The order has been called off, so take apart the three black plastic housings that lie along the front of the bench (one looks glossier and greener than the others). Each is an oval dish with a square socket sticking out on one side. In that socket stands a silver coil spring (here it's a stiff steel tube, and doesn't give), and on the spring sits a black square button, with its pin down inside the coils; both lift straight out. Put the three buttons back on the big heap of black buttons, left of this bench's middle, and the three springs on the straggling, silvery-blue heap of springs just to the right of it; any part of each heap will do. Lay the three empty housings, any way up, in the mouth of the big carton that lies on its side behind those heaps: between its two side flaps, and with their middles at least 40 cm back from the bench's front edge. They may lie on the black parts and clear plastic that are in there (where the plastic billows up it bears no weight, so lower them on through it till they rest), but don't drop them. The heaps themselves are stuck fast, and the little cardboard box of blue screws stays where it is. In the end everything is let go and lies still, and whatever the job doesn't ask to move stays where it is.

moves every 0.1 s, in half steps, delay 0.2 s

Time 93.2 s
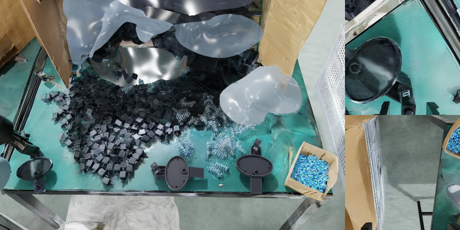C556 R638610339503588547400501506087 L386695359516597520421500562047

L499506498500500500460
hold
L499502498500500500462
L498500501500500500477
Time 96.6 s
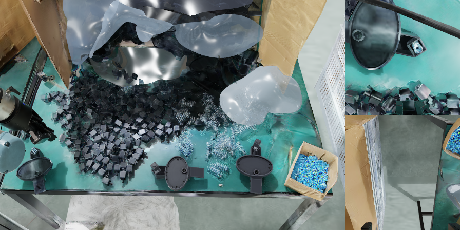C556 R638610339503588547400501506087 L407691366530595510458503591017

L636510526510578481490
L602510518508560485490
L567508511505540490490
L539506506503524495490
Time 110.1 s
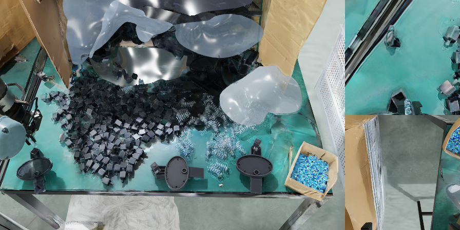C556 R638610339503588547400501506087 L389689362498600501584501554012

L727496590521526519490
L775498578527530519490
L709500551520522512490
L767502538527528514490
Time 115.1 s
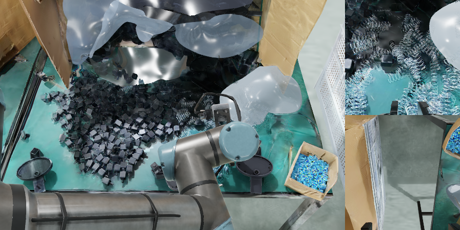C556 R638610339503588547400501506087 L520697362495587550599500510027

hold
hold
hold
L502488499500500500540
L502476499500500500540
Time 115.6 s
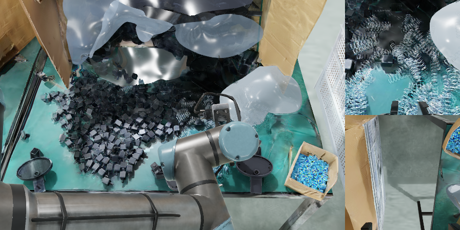C556 R638610339503588547400501506087 L520698362494587550599500510027

L502464499500500500540
L503456500502500499540
L503464500502500499540
L503474500502500499539
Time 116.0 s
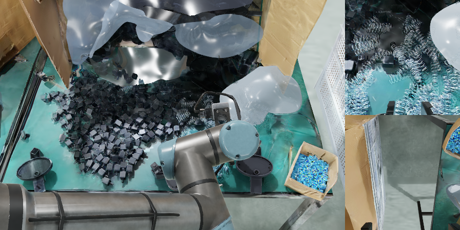C556 R638610339503588547400501506087 L519696362494587550599501510042

L503482500500500500523
L504488499500500500522
L504492499500500500518
L504496499499500498507
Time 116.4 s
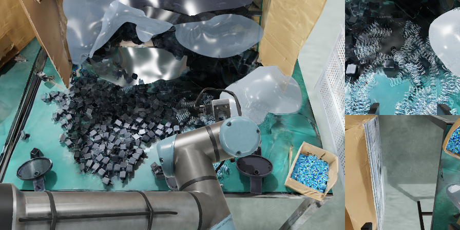C556 R638610339503588547400501506087 L519693362494586550599501510081

L503498497
hold
hold
hold
hold
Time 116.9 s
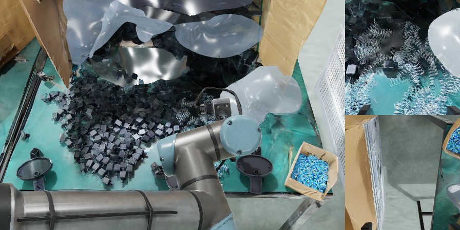C556 R638610339503588547400501506087 L520692362494587550599501510088

hold
L487502509498500501500
L445508531491498508500
L382514562480494514500
L306520590466492521500
L229526605451488526500
L269520584457490521500
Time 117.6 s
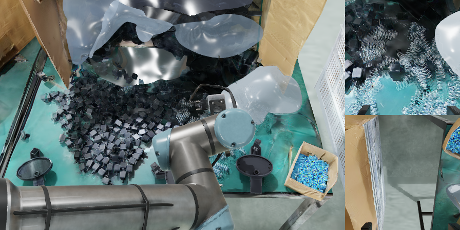C556 R638610339503588547400501506087 L514693365492588546599503511088

L220520576447488519500
L289514549461490512500
L233512538448486510500
L295508522460490505500
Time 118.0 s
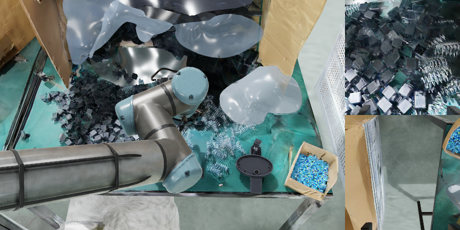C556 R638610339503588547400501506087 L485695377482594529598515514088

L237504506446486501500
L299502498457488499500
L248496476445484491500
L216488448438480482500
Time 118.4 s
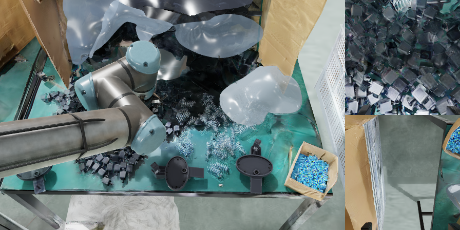C556 R638610339503588547400501506087 L452696380478597506597521516088

L267488449449482483500
L254480424445478473500
L264472405447476466500
L318476419458480470500
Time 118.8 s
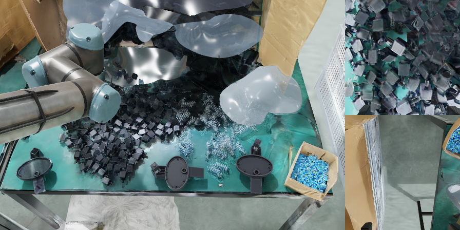C556 R638610339503588547400501506087 L422695376484597482596519518088

L327472408460478466500
L350468407466476463500
L369468412470478465500
L400474425478480471500
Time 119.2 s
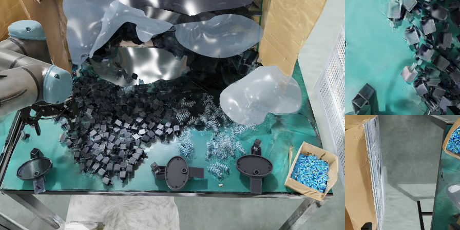C556 R638610339503588547400501506087 L401692366498594466597511524088

L435482448486486480500
L463488469492492488500
L480494483495496494500
L489498491
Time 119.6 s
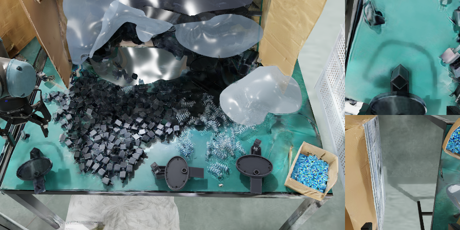C556 R638610339503588547400501506087 L388689357513589457595501532088

L493500495
L497500497
hold
hold
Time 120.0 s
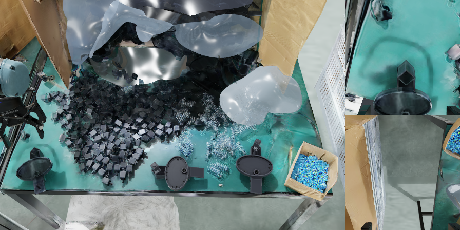C556 R638610339503588547400501506087 L387689356515588456595500532088

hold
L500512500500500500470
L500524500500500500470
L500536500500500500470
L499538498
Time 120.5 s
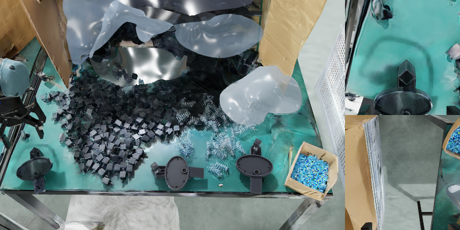C556 R638610339503588547400501506087 L387689356515588456595500532088

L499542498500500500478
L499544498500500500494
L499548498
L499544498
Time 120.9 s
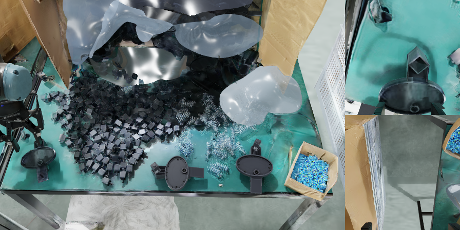C556 R638610339503588547400501506087 L387693356515589456595500532059

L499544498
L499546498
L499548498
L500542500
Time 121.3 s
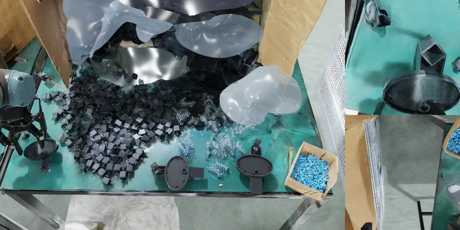C556 R638610339503588547400501506087 L387698356515589456595500532059

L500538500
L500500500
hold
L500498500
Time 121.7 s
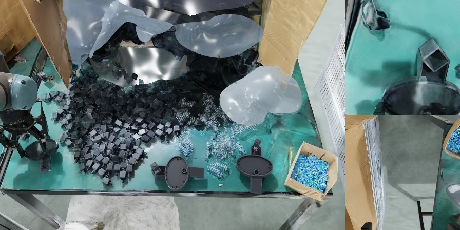C556 R638610339503588547400501506087 L387700356515589456595499532059

L500496500
L500486500
L500486500
L500488500
L498490501
L498494501
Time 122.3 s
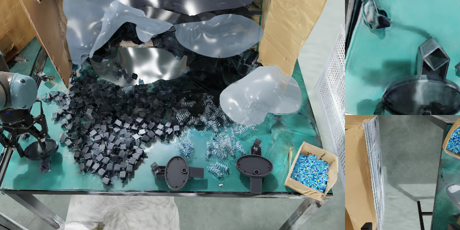C556 R638610339503588547400501506087 L387699356515588456595500532059

L498498501
L498498501
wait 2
L501488502
L501476502
L500468503
L500470513502500499492
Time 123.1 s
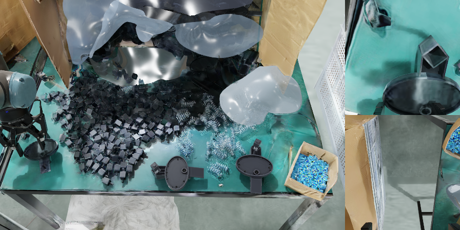C556 R638610339503588547400501506087 L386698356515588456595500532059

L502476524500502500492
L503484534500502500492
L504488541500504500490
L505494546
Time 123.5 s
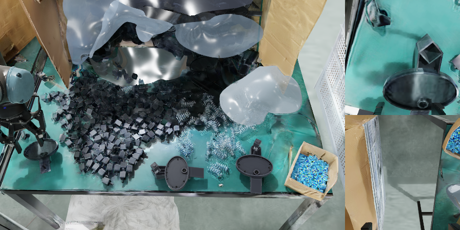C556 R638610339503588547400501506087 L387695357515588456595500532057

L505494546
L503502547498504501500
L503508547
L503512547
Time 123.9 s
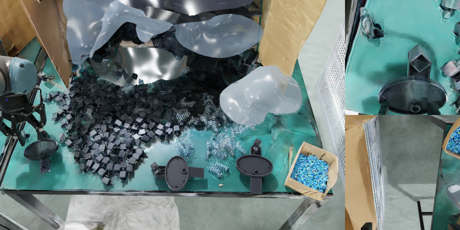C556 R638610339503588547400501506087 L387693363515589456595499531049

L503516547498504501500
L503518547
L503514534
L501524523
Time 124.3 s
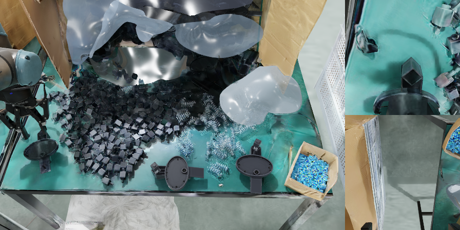C556 R638610339503588547400501506087 L388694368514588455596500530049

L500532513
L501542507
L500548506
L498542501
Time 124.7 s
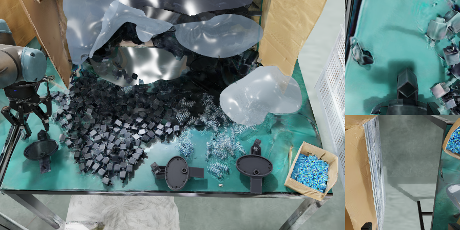C556 R638610339503588547400501506087 L388696371513588455596500529049

L499536498
L499530498
L499522498500502500460
L499516498500502500460
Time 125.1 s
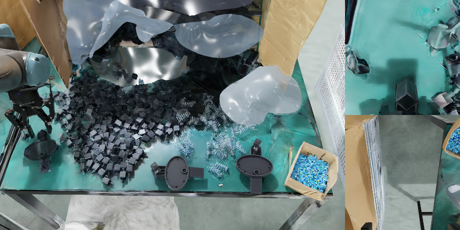C556 R638610339503588547400501506087 L388701372513588455596500529049

L499512498500502500460
L499508498
L499506498500500500460
L500506497498500501470
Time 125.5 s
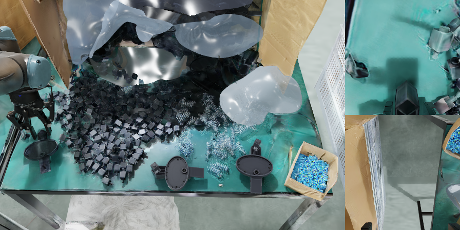C556 R638610339503588547400501506087 L388702372513589455596500528032

L500506497498500501470
L500506497498500501470
L500506497
L499506498
L499506498
L499506498
L499494498
L500482497
L500470497
L500460500
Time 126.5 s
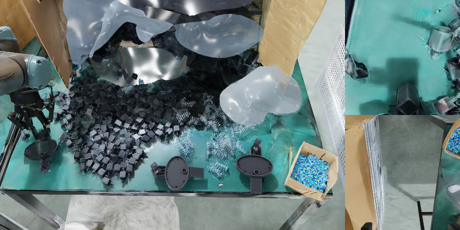C556 R638610339503588547400501506087 L388702372513588455596500528032

L500452500
L500450500
L500454500
L508458501502496499490
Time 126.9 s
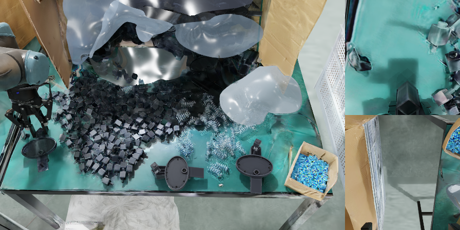C556 R638610339503588547400501506087 L388698371513588455596500528032

L518460500502490499490
L527464501500486500490
L534464500500484500490
L537466500500484500490
